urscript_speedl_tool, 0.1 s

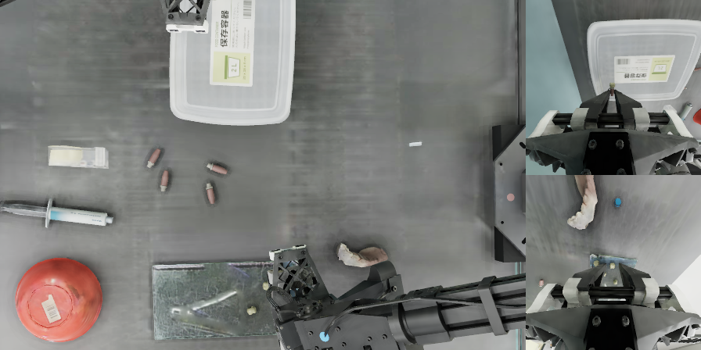R 105 839 -157, -1 100 -1, 18 -1 -98, 23. L -19 761 242, 10 100 -1, -4 -1 -100, 7. Camera 859, 8 100 1, 100 -8 0

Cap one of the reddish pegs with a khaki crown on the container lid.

speedl(in_tool([0.000, 0.000, 0.000, 0.00, 0.00, 0.00]), a=5) # right
rq_move(159) # right
speedl(in_tool([0.003, 0.001, -0.003, 0.00, 0.00, 0.00]), a=5) # left
rq_move(255) # left
